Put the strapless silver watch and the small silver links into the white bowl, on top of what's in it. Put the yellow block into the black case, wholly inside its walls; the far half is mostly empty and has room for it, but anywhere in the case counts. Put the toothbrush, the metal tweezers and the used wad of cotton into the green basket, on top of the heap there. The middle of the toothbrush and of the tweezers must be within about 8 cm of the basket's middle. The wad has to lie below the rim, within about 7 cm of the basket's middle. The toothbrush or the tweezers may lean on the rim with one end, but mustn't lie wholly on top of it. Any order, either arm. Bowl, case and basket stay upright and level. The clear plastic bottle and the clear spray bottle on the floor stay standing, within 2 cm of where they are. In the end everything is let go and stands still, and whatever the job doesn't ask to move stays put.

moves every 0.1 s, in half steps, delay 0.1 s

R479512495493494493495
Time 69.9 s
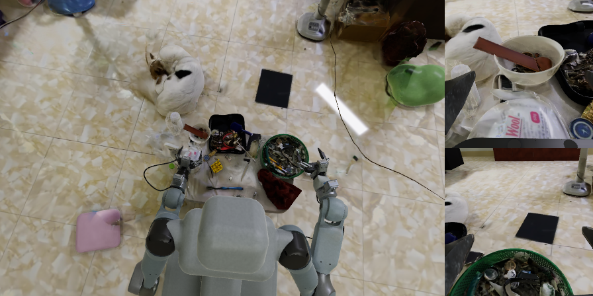C572 R601765339485528595599500515102e596773182 L463802352523527593597502475101e423778194

R458526489486488486495
R441534483481484480492e566432481
R437536482481482480494e581418484
R433540478479478480492
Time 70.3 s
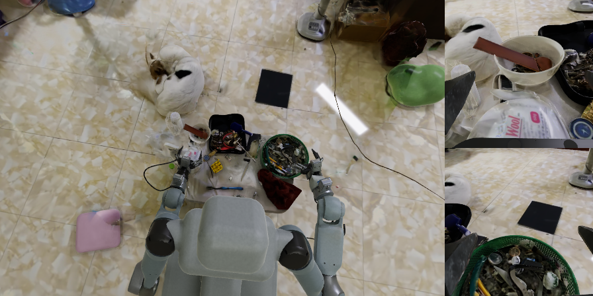C572 R594770337482538591597491523095e603766181 L463802352523527593597502475101e423778194

R435540478479478480494
R437536480481478480491e573430521
R435536480484478482494e581420530
R435540478482476482491
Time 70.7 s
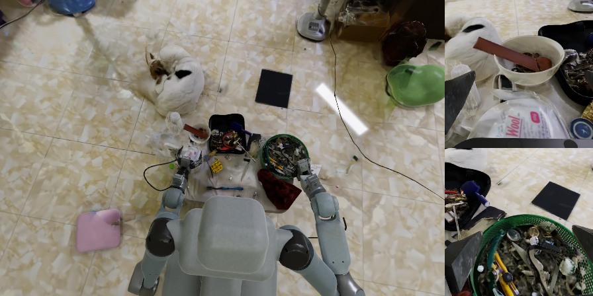C572 R582777333476553582591482538086e617753184 L463802352523527593597502475101e423778194

R434538476482476484494
R439534480484476484491e570426561
R437534480484476484494e576406577
R438538476484474484491
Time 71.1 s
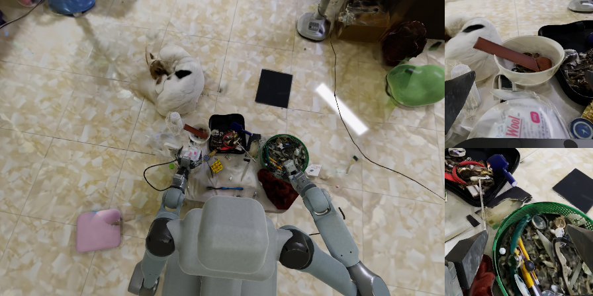C572 R570784329471565570581478554077e631739195 L463802352523527593597502475101e423778194

R438538474484474484494
R440538473484476486491e551410610
R440538471484474484493
R440538471484474484491
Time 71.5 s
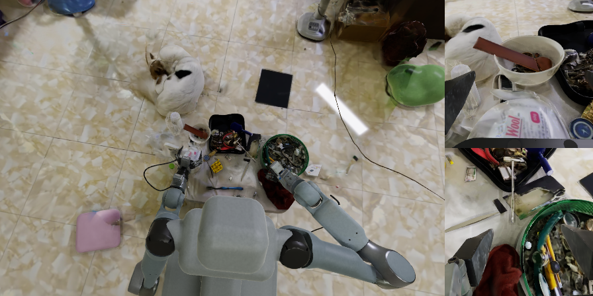C572 R558792325467575557568477569067e643721216 L463802352523527593597502475101e423778194

R440534473486474486493
R444534475486474486491
R446536473486476484493
R446532475486476484490e448400662
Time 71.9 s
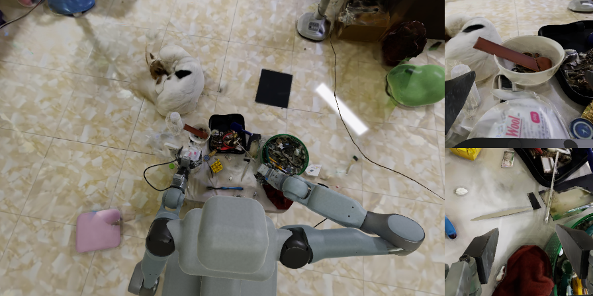C572 R545799319467584543552479582057e643701245 L463802352523527593597502475101e423778194

R442530473486476484493e430406658
R451532476488476481490
R446530475488476483493
R444530473486476484485e399450622
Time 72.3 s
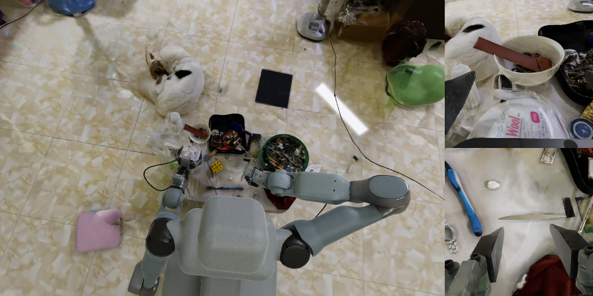C572 R534805313471591528536483592046e630686274 L463802352523527593597502475101e423778194

R442530475486476486488e384448614
R447532481488476485492
R451530480488480487500
R466520486491488493500e416472549
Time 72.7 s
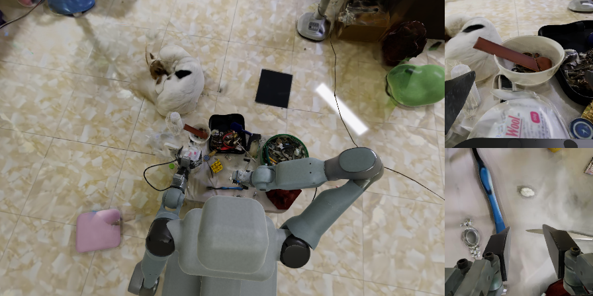C572 R523811307477596514519490598033e610679295 L463802352523527593597502475101e423778194

R472518489494488497500e416464537
R481522494495488493500
R481522492493490493500
R479518491494492497500e436486522
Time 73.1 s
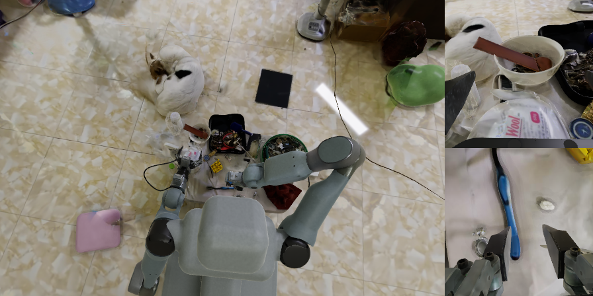C572 R517815304480598507510495599033e595675303 L463802352523527593597502475101e423778194

R487510496e447476511
R496508501499496496500
R496510501498496496500
R492510497498496496500
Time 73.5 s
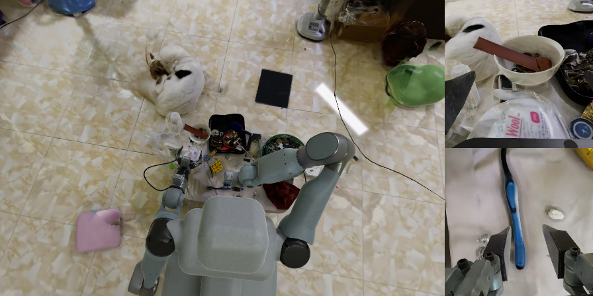C572 R515818303481598504507497600033e587673306 L463802352523527593597502475101e423778194

R490510497498496498500
R487510494496496499500
R489512495496496499500
R492506499
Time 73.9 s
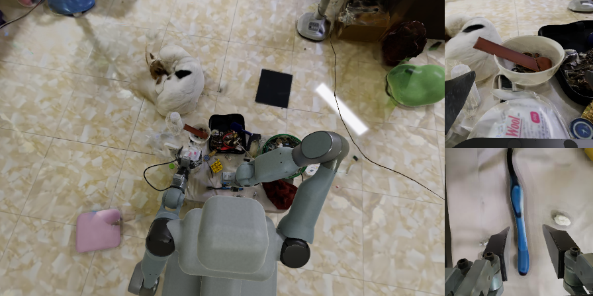C572 R513820302482598501504500600033e584674308 L463802352523527593597502475101e423778194

R496502501
hold
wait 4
R499516496
R497532492500498500500
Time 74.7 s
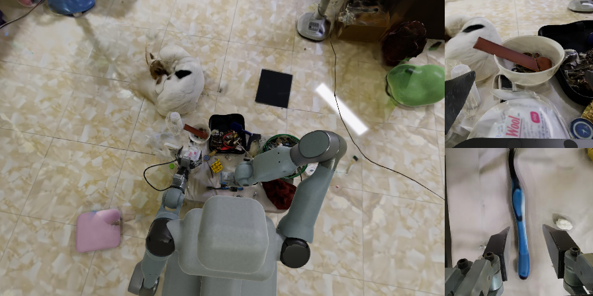C572 R512821302483598500503500600033e582676309 L463802352523527593597502475101e423778194

R499540492
R499538494
R502528498
R502520500e507528509
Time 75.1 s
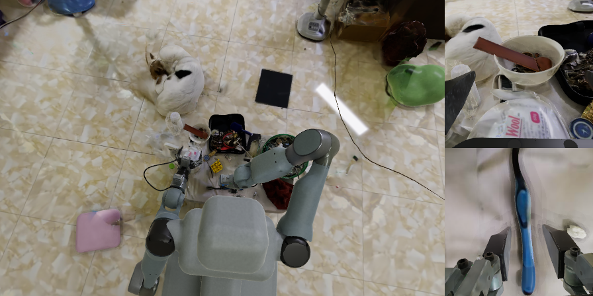C572 R511827301483598500502500600033e580681312 L463802352523527593597502475101e423778194

R502512502502500500467e511520505
R500504502500500500467
R498500500500500500479
R500500502500500500489
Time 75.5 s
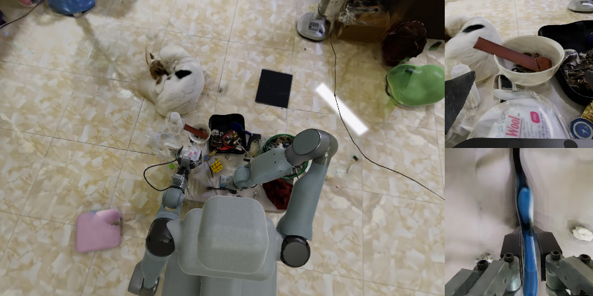C572 R512829300483599500502500600012e580684313 L463802352523527593597502475101e423778194

R500498502500500500489
R500496502500500500489
R500476502
R500458502
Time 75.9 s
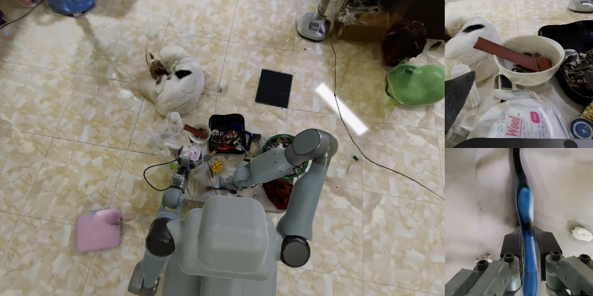C572 R512829300483599500502501600012e581683313 L463802352523527593597502475101e423778194

R513428508
R526406515
R518436516
R503476508e504474483
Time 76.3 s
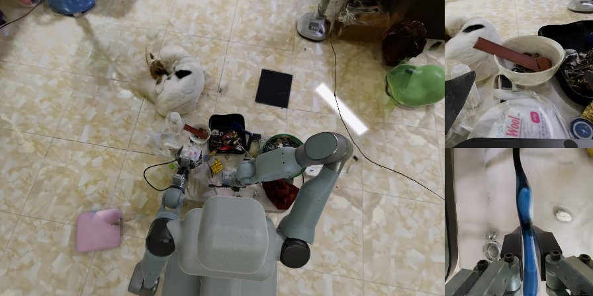C572 R515815302483599499502501600012e586673306 L463802352523527593597502475101e423778194

Re494492497
hold
hold
hold
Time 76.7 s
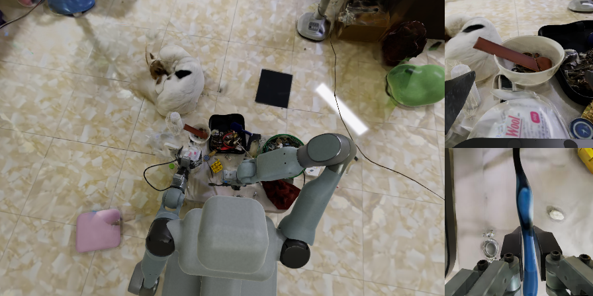C572 R515814302483599500502500600012e587669304 L463802352523527593597502475101e423778194

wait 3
R517484508500504500490
R534468516500510500490
R548460526502514500490
R552462526502514500490e515438444 Le475494507
R558470527502514500490e503438445 Le471492508
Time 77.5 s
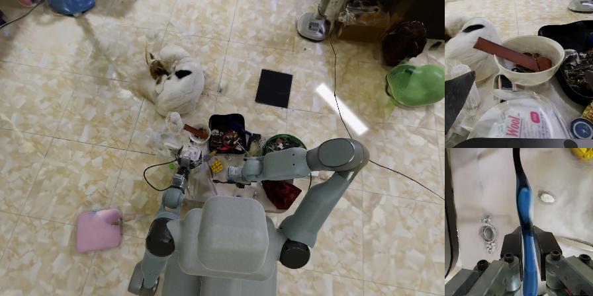C572 R521808305483598501508501600012e593664298 L463802352523527593597502476101e422778194

R567476532502516498490
R567486532500518498490
R565492532502518498490e518478465
R567496534502518500490e510478468
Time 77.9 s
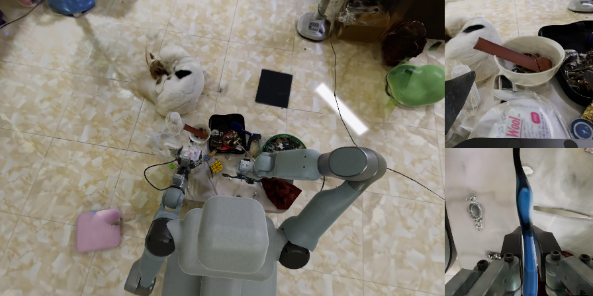C572 R533804310483599502519501598012e596656288 L463802352523527593597502475101e419778195

R569498533502518500490 Le484496504
R569500535502518498490 Le484496504
R567500534500518500490
R567498534500518500490
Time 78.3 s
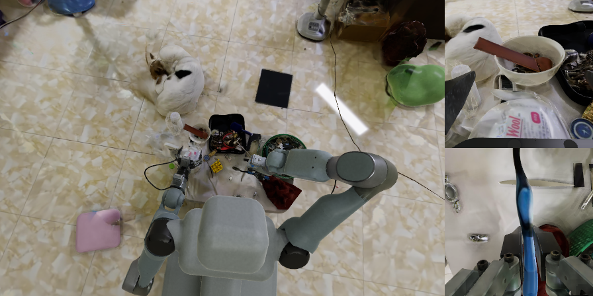C572 R546804315484599504530501595012e600654283 L463802352523527593597502475101e417777196

R567498536502518500490e515494478
R567500536502518500490e512494480
R569500533502518498490
R569500533502518500490
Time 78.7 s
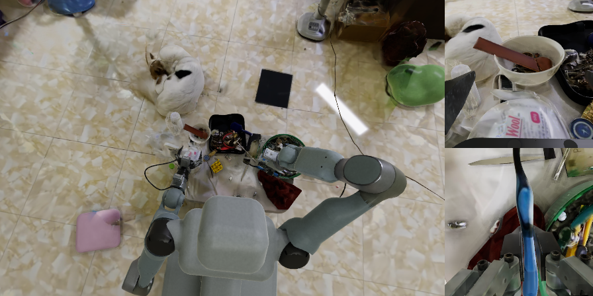C572 R559804321485599506542501591012e604653279 L463802352523527593597502475101e417777196

R567498534502518500490
R569498535502518500490
R567498534502518500490
R569500533502518500490 L513502494489504509500
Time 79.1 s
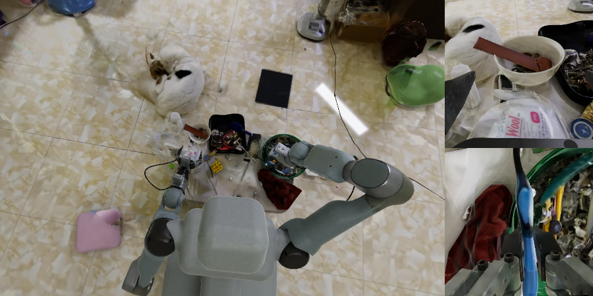C572 R572804326486599508552500585012e608654275 L463802352523527593597502475101e417777196

R567500534500518500490 L529502488476510519500
R567506534502516500490 L539486491475514521495e461514554
R567514534502516500490 L539482493476514519495
R553538521500514502490 L541486491478516519493
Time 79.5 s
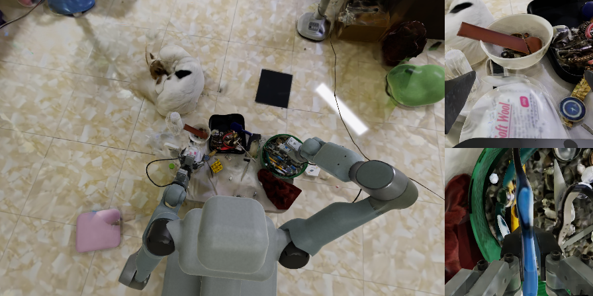C572 R584804333487599510562500579012e612657274 L468805349524547585594509468099e409777205

R539556517500510502490 L541488491478516519500
R521568505 L539494487477522523495e308366749
R510568503 L540500483473524524500e372360742
R502556500 L532502484473524524494e427368715
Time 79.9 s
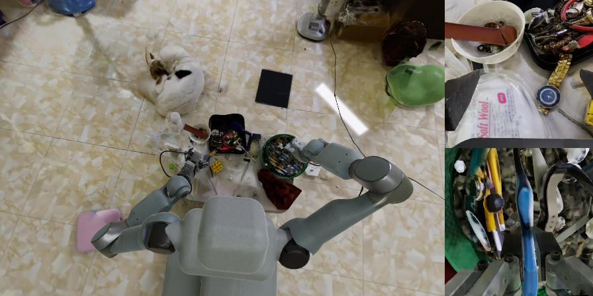C572 R591815335487598511566500575012e615664279 L476805346527564572589511456093e384764238

R500546500 L532498486477524521495e469382681
R500524502500500500514e513524506 L534506481476524519488
R500510502500502500510e512514498 L535512477474524519490e511396644
R501500504502502500508 L535522473474526517493e523396634
